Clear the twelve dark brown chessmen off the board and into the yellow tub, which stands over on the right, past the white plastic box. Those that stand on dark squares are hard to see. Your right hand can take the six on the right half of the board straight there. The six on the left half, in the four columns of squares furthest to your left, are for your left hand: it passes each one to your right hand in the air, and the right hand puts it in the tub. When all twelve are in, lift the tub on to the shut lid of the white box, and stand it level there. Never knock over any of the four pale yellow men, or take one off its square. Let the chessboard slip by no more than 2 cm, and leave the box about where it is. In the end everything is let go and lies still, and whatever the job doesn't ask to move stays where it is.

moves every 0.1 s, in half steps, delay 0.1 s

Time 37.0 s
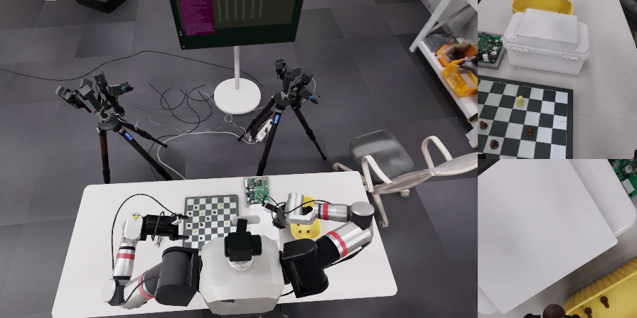C561 R554827335487599508552500585012e613735308 L436806318584553506517485402087e390768250

R627552513496504494490
R620568510496504494490
R612580510496506496490
R594594507496504496490e501552488
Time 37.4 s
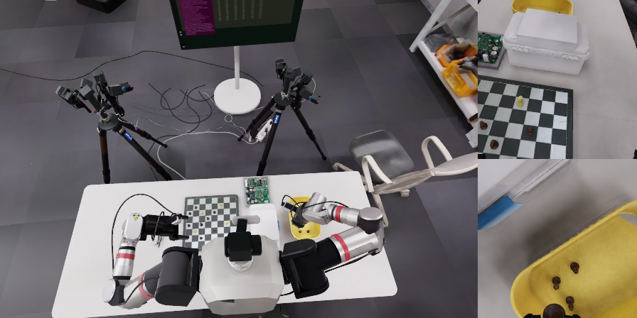C561 R579840338491599507554500584012e616734302 L436806318584553506517485402087e390768250

R582602506496504496490e494570494
R552600502
R536594503
R516576497
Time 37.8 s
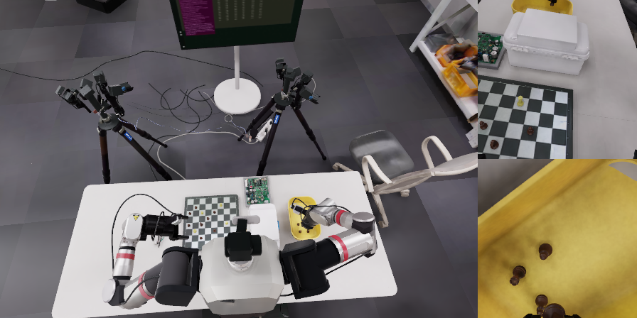C561 R592861340492600506555500584012e614746302 L436806318584553506517485402087e390768250

R508560497
R502542498
R502530496
R500514498500500500519
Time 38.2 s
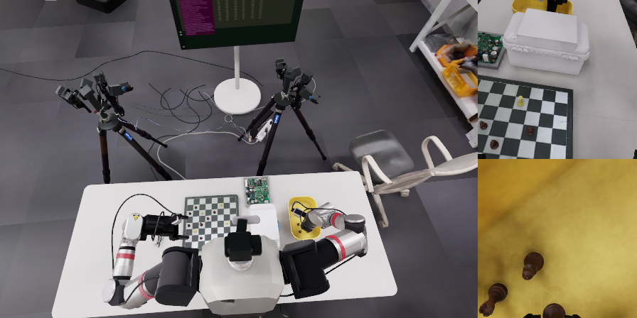C561 R594870340493600505555500584012e611754302 L436806318584553506517485402087e390768250

R500506496500500500519
R500502498500500500514
R500502496
hold
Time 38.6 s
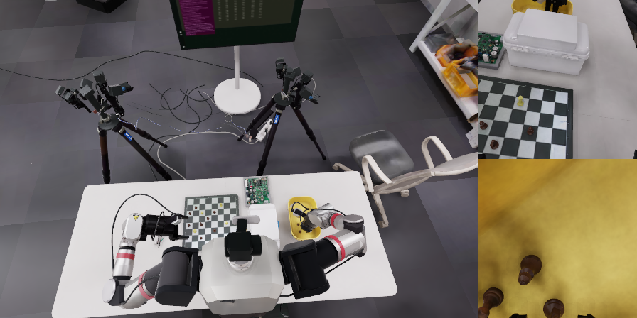C561 R594871340493600506555499583030e610755302 L436806318584553506517485402087e390768250

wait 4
R498486500
R498472500
R488442501
R474418502502498502500
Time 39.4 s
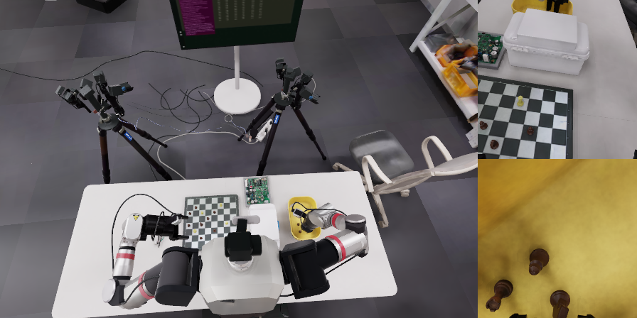C561 R592865338493600504556500583030e612750302 L436806318584553506517485402087e390768250

R446404500506496506500
R422398493506498506500
R397408489507496509500
R386420490507496509500
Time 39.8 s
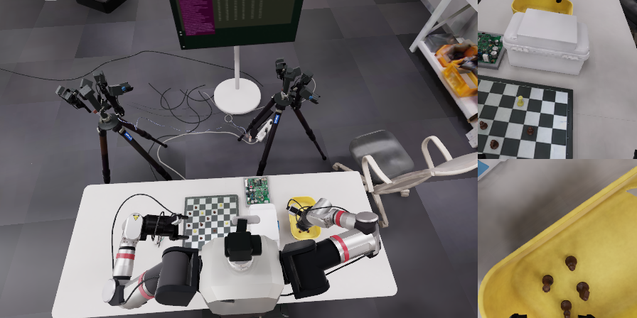C561 R577846336488599508555500584030e616740301 L436806318584553506517485402087e390768250

R377436485505496508500
R373446487507494511500e489536509
R365458486507494511500e479564515
R365468484507496511500
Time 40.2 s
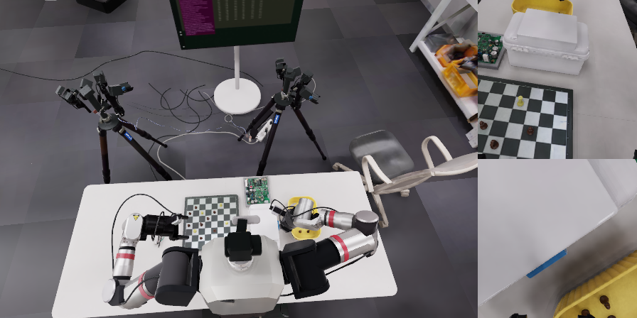C561 R550835332482598511553500585030e613745304 L436806318584553506517485402087e390768250

R359476484507496511500
R361482486507496511500
R359492484505494510500
R359500484505496510500
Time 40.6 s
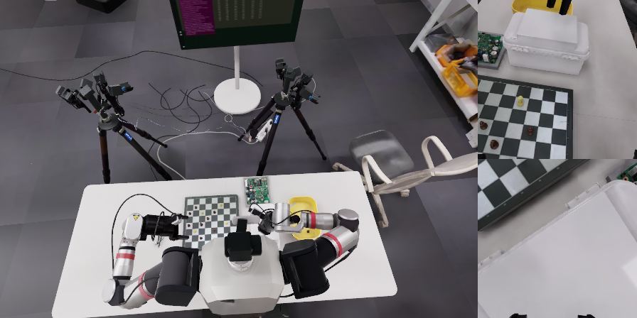C561 R521831328475596515551500586030e599762311 L436806318584553506517485402087e390768250

R360510488505496510500
R362518488505496508500
R366532491506498506500
R368542493503496508500
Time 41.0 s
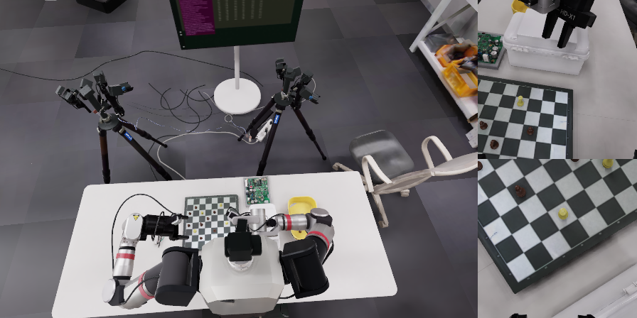C561 R492836326469593518549500587030e576777315 L436806318584553506517485402087e390768250

R382558500504496506500
R393570505504498504500
R423570507
R447564510
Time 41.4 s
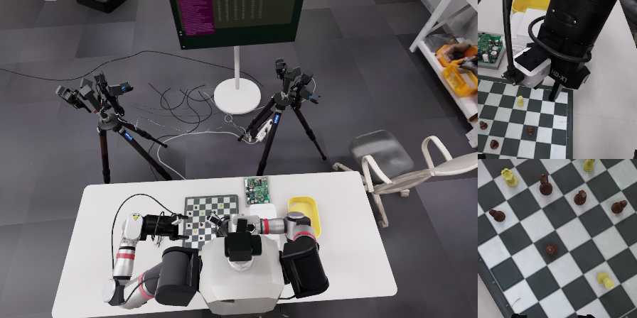C561 R470849326464592519548500588030e557784313 L436806318584553506517485402087e390768250

R471546512
R483528507
R494514506
R498504504
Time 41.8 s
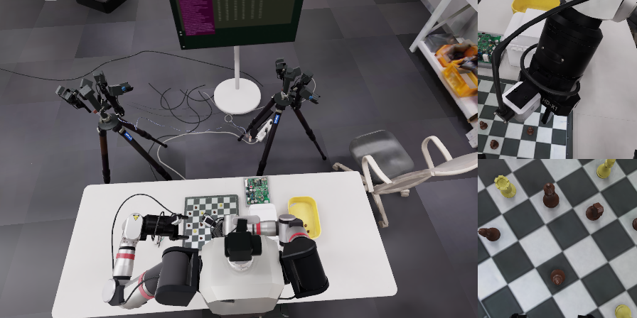C561 R465856327465592519548500588030e550786312 L436806318584553506517485402087e390768250

hold
hold
hold
R498504504
R494512506
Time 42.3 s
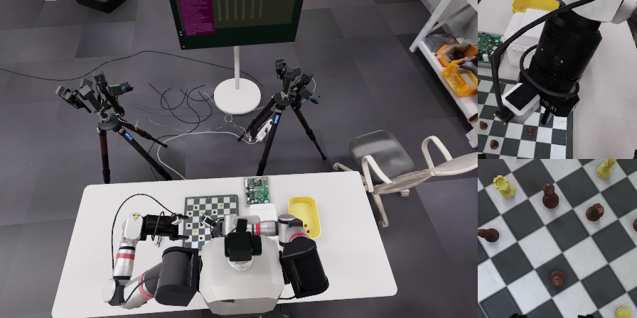C561 R465857328465592519548500588030e549786311 L436806318584553506517485402087e390768250

R489526507
R485536509
R487536507
R487534507
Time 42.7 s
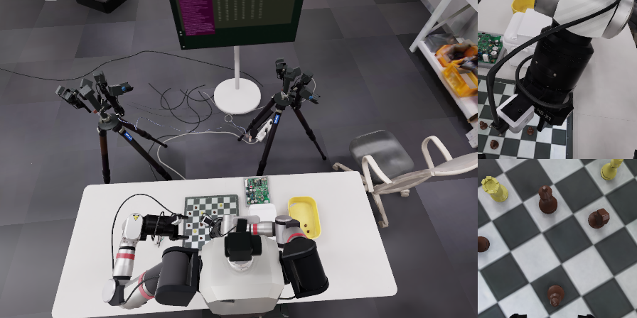C561 R463863329465592519548500588030e545786310 L436806318584553506517485402087e390768250

R490528505
R492522503
R494514504e489492507
R496508502e493492512
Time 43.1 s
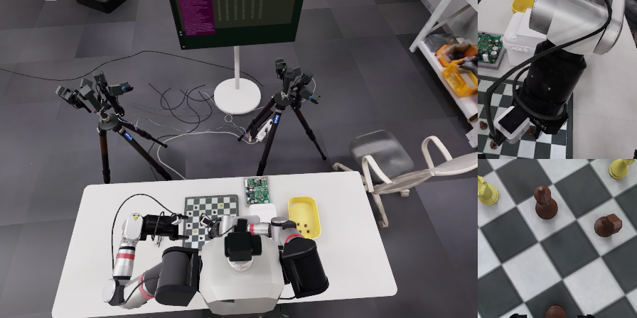C561 R461868330465592519548500588030e542786309 L436806318584553506517485402087e390768250

R498504502502500500471
R500502500502500502471
R500502500500500500485
R502502500500500500490
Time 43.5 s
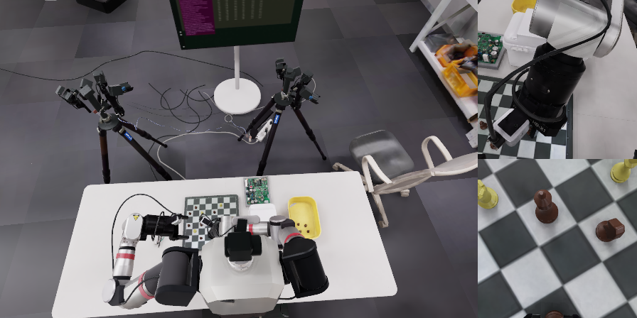C561 R460869331464591520548499588012e541785310 L436806318584553506517485402087e390768250

R502502500500500500490
R504502500500500500490
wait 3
R502488500
R502476500
R504442502
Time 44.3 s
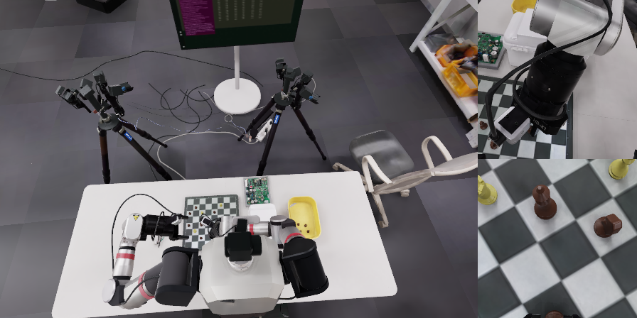C561 R461867330465591520547499588012e544785312 L436806318584553506517485402087e390768250

R510416507
R529396512498502500490
R547384513498502498490
R569388521498502498490
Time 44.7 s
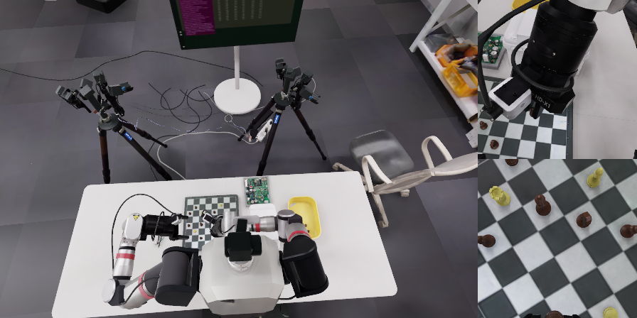C561 R468847331467592519548500587012e554781318 L436806318584553506517485402087e390768250

R585400520498502498490
R600418525498502496490
R608430526498502496490
R618444528498502496490
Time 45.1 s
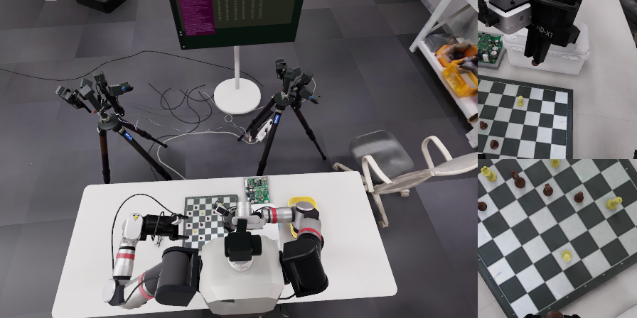C561 R490830335470594517550500587012e572771323 L436806318584553506517485402087e390768250

R622458527498502496490e610424502
R627472525496504494490e609420490
R628480527498504494490
R628494527498504494490
